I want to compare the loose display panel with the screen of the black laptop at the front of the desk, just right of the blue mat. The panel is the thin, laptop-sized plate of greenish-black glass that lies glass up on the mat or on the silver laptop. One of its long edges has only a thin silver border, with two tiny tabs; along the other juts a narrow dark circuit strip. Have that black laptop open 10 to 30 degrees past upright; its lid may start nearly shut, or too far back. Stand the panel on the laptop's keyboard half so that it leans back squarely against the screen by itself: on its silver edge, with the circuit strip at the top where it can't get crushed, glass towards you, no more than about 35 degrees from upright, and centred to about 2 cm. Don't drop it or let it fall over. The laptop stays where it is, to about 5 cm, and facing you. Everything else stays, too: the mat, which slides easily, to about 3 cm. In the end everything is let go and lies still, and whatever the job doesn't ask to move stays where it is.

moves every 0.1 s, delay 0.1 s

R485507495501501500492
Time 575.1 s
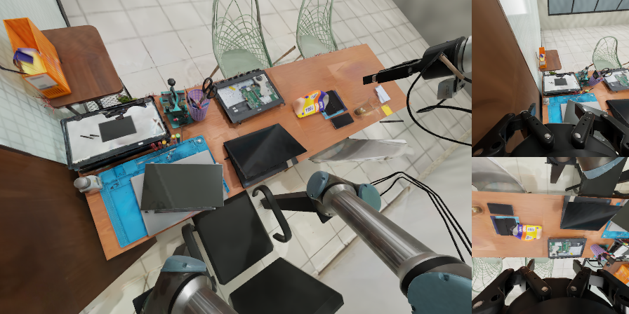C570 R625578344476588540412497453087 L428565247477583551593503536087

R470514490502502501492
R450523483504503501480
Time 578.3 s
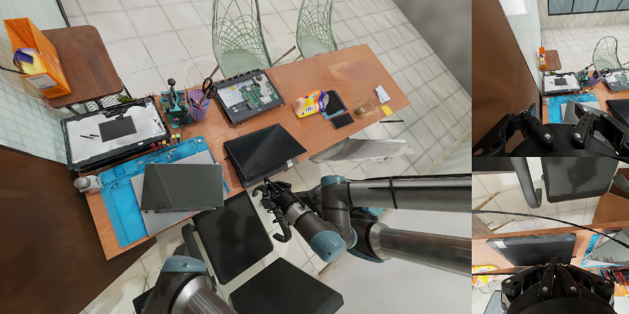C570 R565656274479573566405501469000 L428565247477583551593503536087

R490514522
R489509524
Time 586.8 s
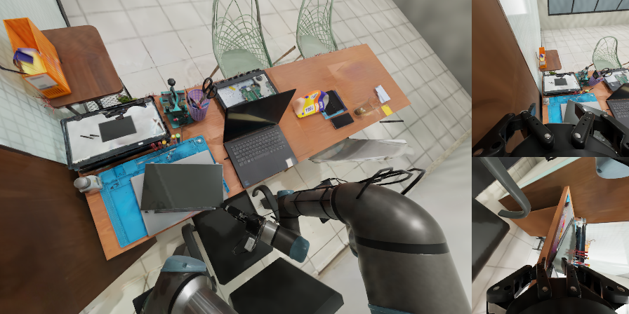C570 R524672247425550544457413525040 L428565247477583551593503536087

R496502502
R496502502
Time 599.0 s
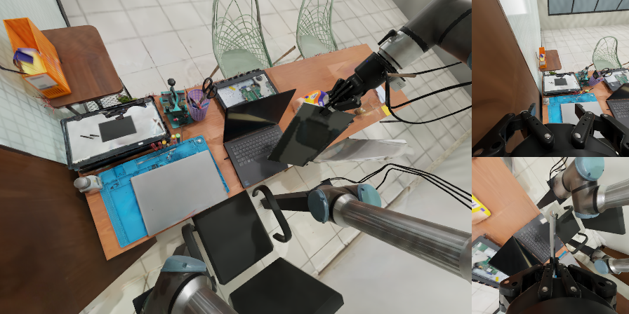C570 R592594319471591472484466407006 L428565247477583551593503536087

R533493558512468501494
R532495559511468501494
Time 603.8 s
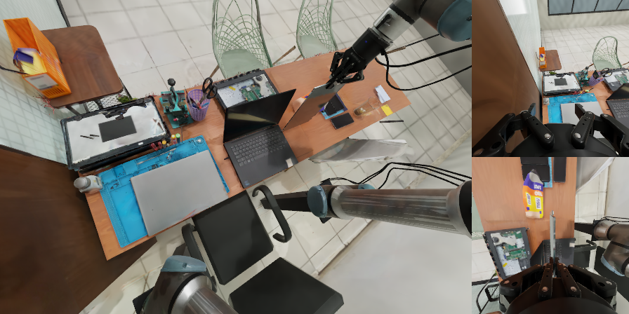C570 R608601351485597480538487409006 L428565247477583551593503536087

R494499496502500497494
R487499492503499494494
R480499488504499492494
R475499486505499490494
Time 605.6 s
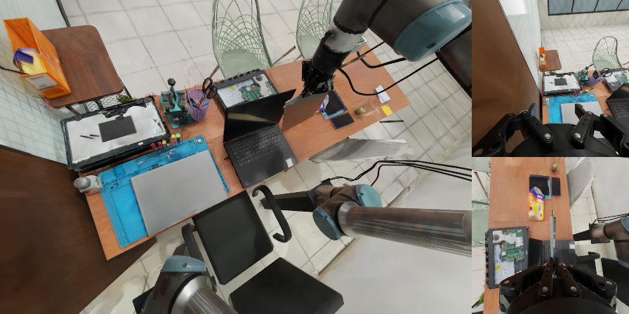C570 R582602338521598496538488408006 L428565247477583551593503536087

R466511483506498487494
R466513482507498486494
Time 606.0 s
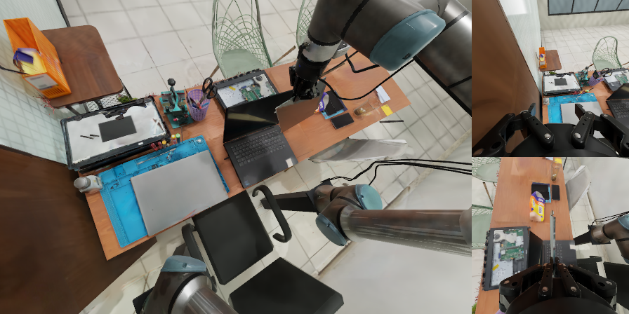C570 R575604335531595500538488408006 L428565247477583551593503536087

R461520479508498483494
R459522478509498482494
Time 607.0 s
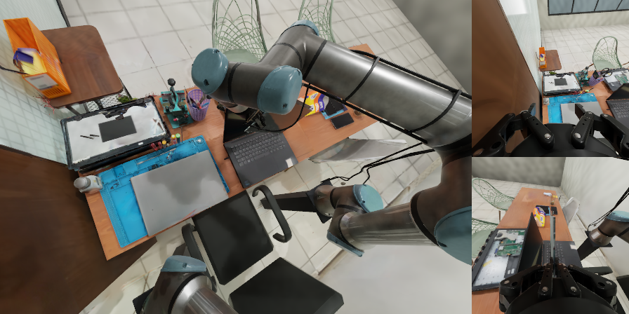C570 R549623321567572519537490408006 L428565247477583551593503536087

R467551479510497478494
R470552481510497478494
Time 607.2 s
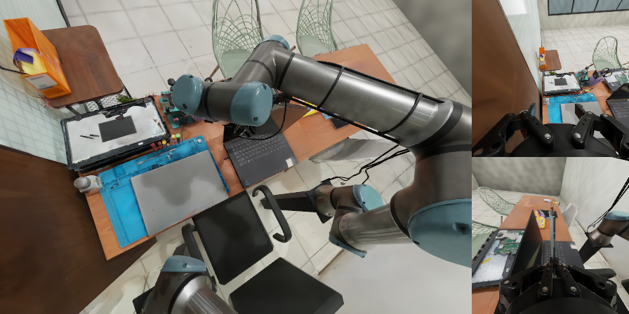C570 R544629318573564523537490408006 L428565247477583551593503536087

R474550484508497479494
R477549487506497479494
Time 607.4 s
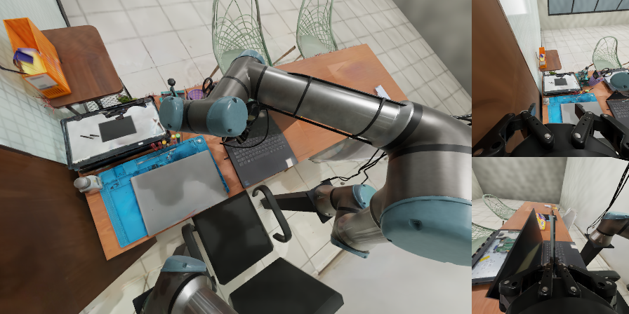C570 R541635316578556526538490408006 L428565247477583551593503536087

R481544491503497481494
R483541494500498481494
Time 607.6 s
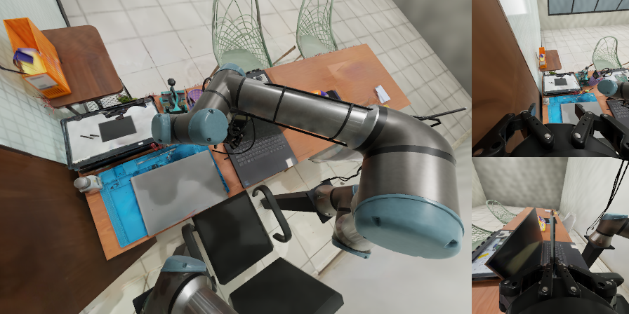C570 R538641314583549528538489408006 L428565247477583551593503536087

R485537498496498482494
R487535500493498482494
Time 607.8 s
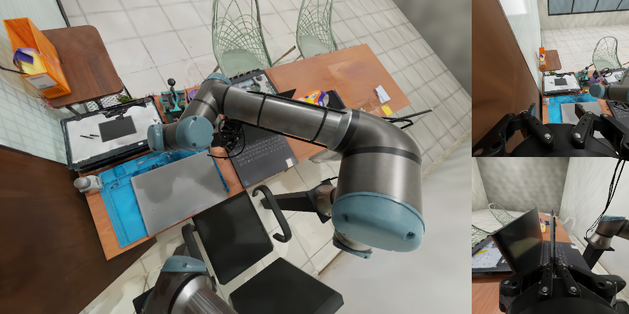C570 R536646314586542529538486409006 L428565247477583551593503536087

R488533502490497482494
R489531503488497482494
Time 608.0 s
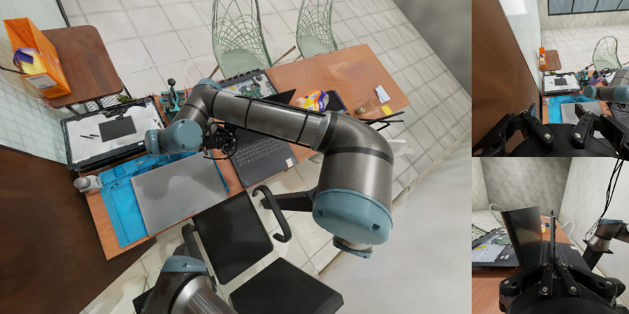C570 R535649314588538529537482409006 L428565247477583551593503536087

R491527503487497484494
R493523503488497486494
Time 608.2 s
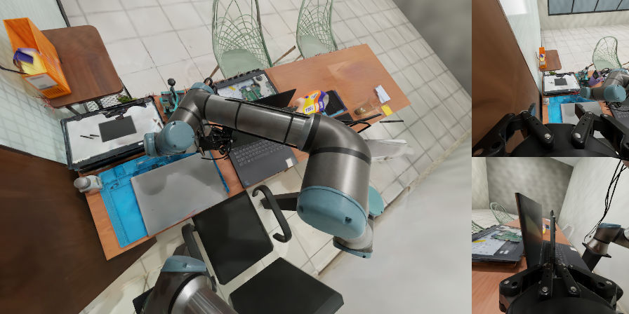C570 R533653314591532528537473411006 L428565247477583551593503536087

R495516502491498490494
R497511502494499493494
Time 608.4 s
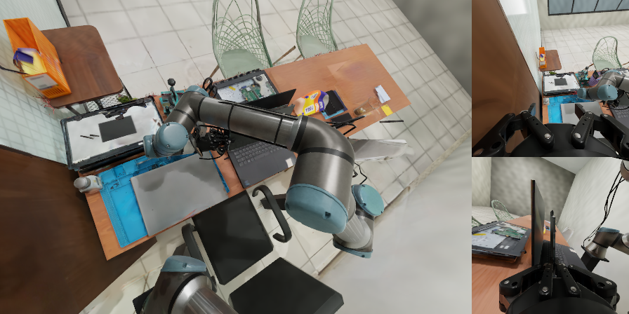C570 R532655315592529527536468413006 L428565247477583551593503536087

R498506501496500496494
R499503501
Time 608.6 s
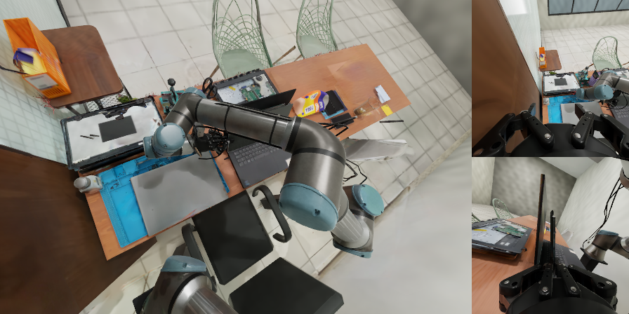C570 R532657315593526527536463414006 L428565247477583551593503536087

hold
hold
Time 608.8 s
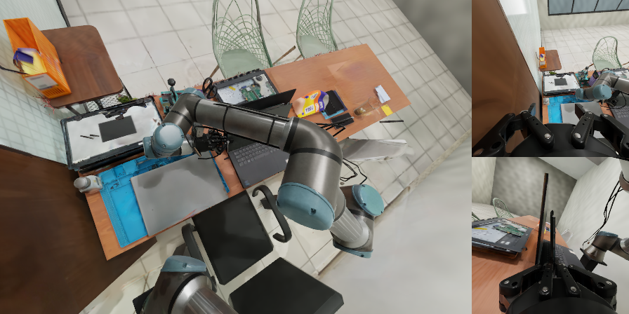C570 R531657315593526527535462414006 L428565247477583551593503536087

hold
hold
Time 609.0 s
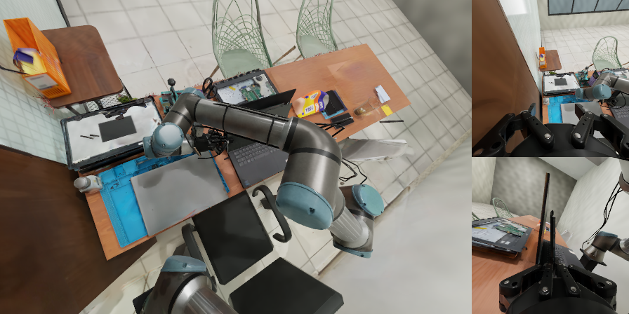C570 R531657315593526527535462414006 L428565247477583551593503536087

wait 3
R500501500
R500502500
R500502500501499500516
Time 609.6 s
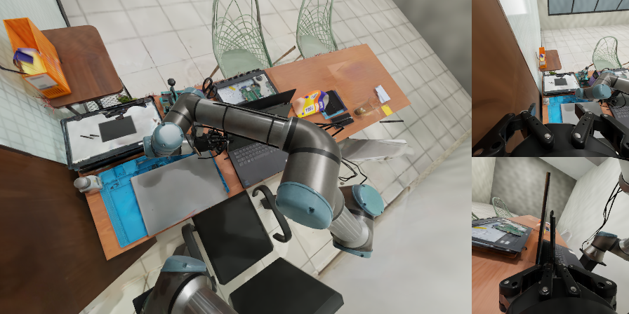C570 R532657315593526526535462414006 L428565247477583551593503536087

R500502500501499500516
R501501499500500500516
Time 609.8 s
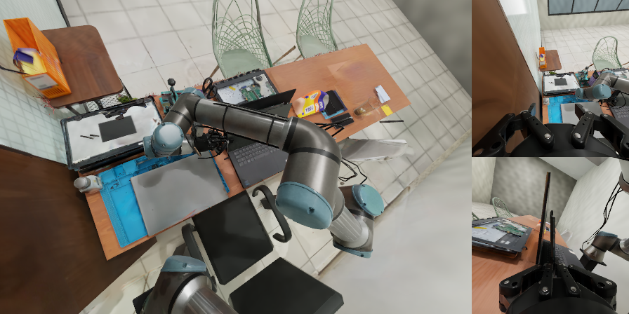C570 R532657315593526527535462414006 L428565247477583551593503536087

R501501499500500500516
R500500499500500500506
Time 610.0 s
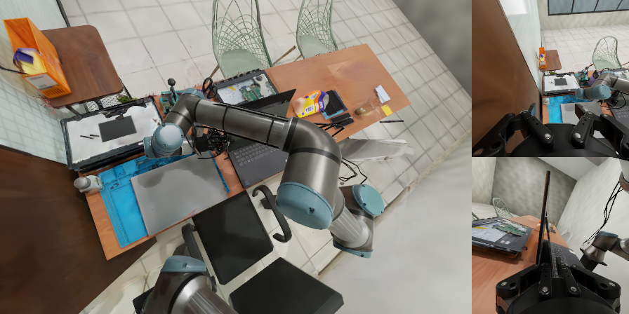C570 R532658315593526527535462414022 L428565247477583551593503536087

hold
hold
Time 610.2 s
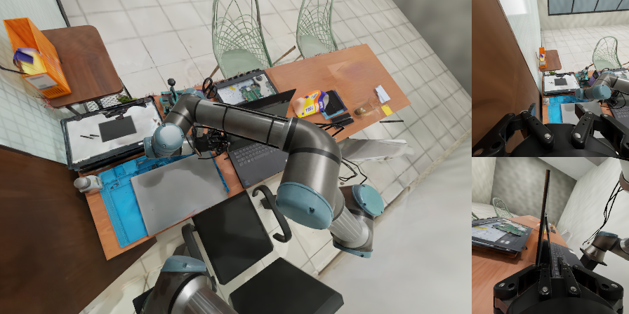C570 R532658315593526527535462414022 L428565247477583551593503536087

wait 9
R489497497500497500500
R478494494500493500500
R467490490500491500500
R459488487500490500500
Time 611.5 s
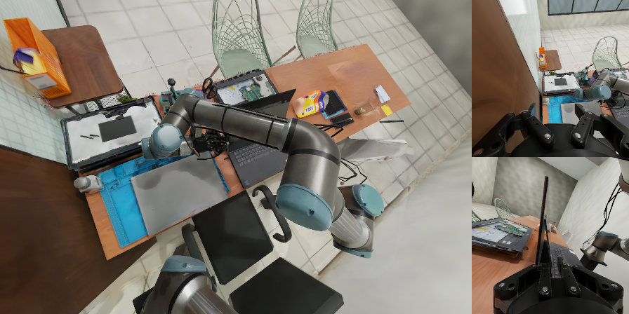C570 R529656314592526529537463415022 L428565247477583551593503536087

R464476476500490500500
R471465465500491500500
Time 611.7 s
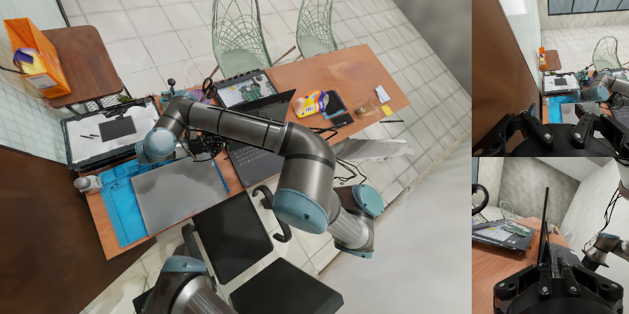C570 R523654312591526533541463417022 L428565247477583551593503536087

R484454456500492500510
R494446451500493499510
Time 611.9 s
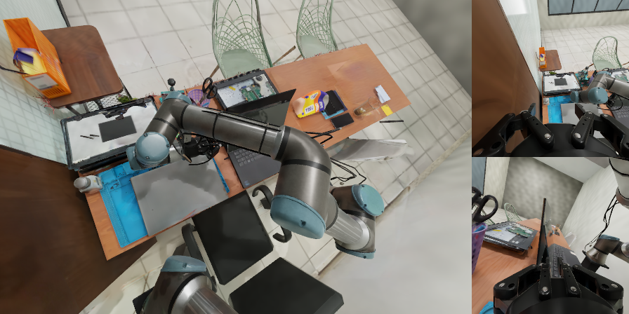C570 R521651309590526536544463418022 L428565247477583551593503536087

R503442451500494500522
R508440452500495500522
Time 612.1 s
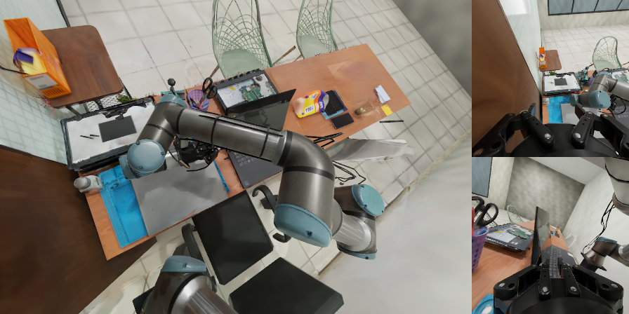C570 R519645304588526539546463420026 L428565247477583551593503536087

R510449460500496500520
R510457466500497500519
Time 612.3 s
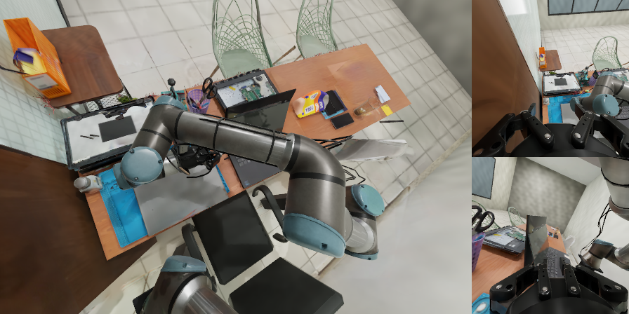C570 R520636297587526541548463421042 L428565247477583551593503536087

R508471477500498500508
R505482486500499500506
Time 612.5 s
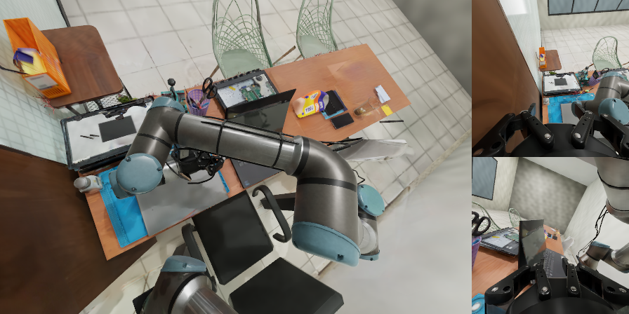C570 R521632294587526542549463421046 L428565247477583551593503536087

R503490492
R502496496
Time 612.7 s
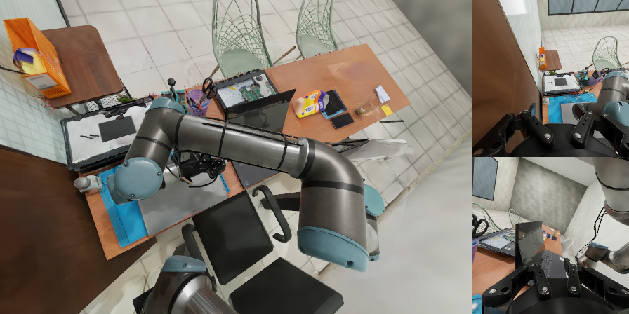C570 R522629291587526543550463422051 L428565247477583551593503536087

R501498498
hold
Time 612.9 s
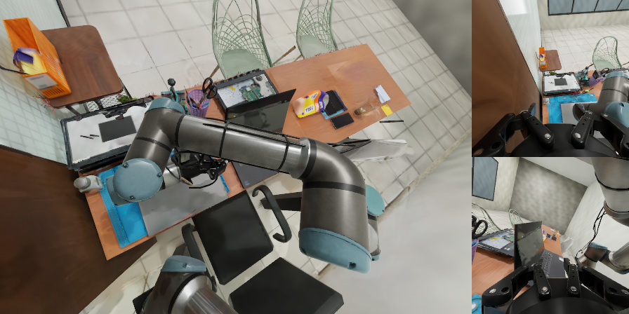C570 R522629291587526543550463422050 L428565247477583551593503536087

hold
hold
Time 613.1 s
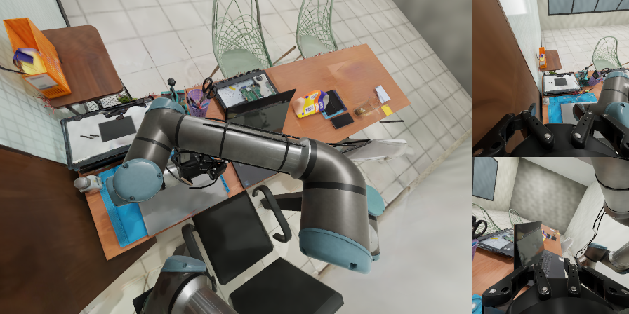C570 R522629291587526543550463422050 L428565247477583551593503536087

hold
hold
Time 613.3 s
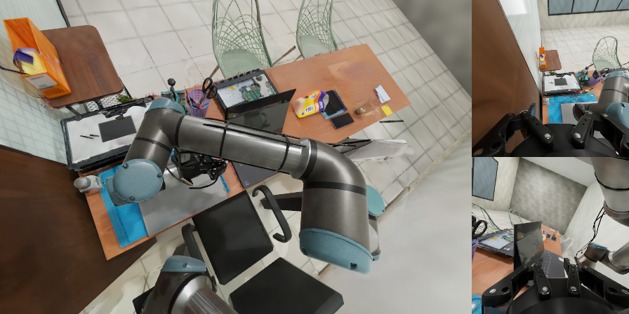C570 R522629291587526543550463422050 L428565247477583551593503536087

hold
hold
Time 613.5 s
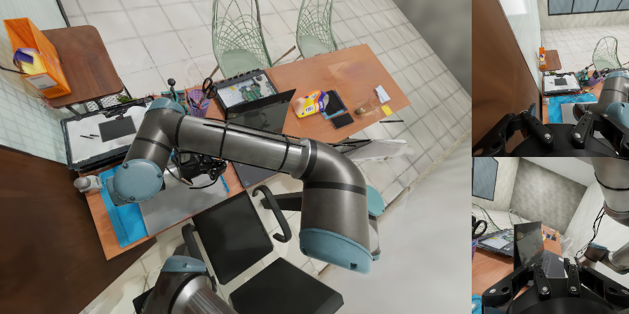C570 R522629291587526543550463422050 L428565247477583551593503536087

hold
hold
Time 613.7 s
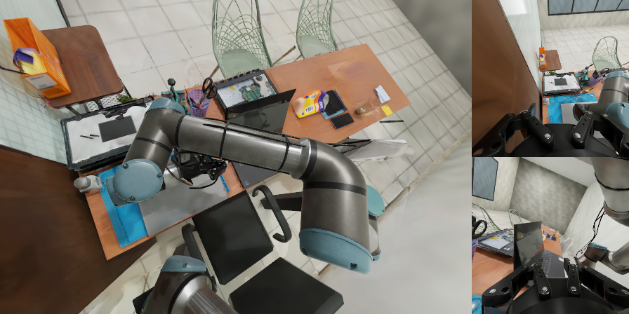C570 R522629291587526543550463422050 L428565247477583551593503536087

hold
hold
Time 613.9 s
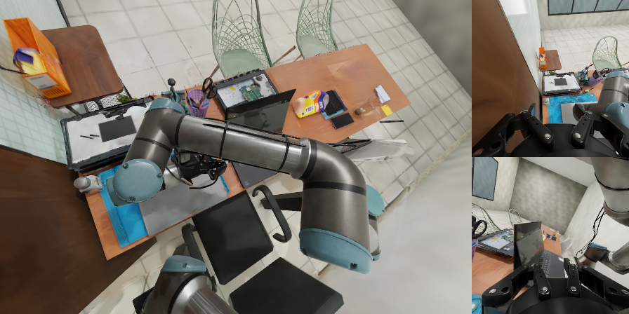C570 R522629291587526543550463422050 L428565247477583551593503536087

hold
hold
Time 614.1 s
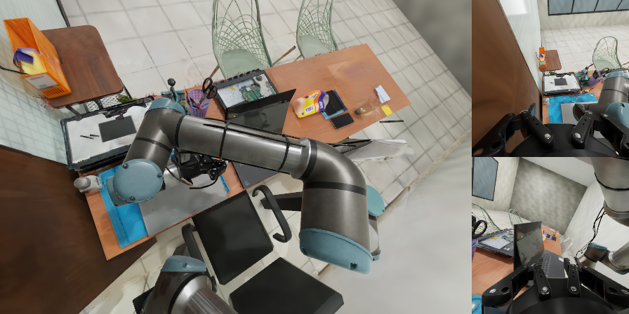C570 R522629291587526543550463422050 L428565247477583551593503536087

done
